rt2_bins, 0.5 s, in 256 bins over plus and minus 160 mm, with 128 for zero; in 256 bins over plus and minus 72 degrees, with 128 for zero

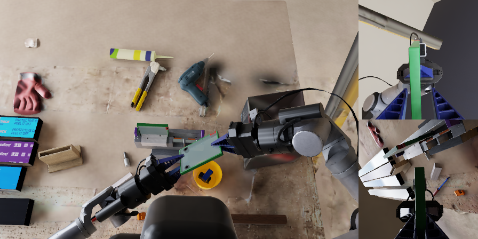R 355 -106 335, 18 74 -65, -41 -55 -73, 10. L 321 -15 290, 50 -80 32, 41 55 73, 31. Camera 55 -18 1173, 41 2 -91, 2 -100 -1

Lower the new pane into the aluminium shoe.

0 128 128 127 128 128 128 255 119 143 123 129 128 128 165
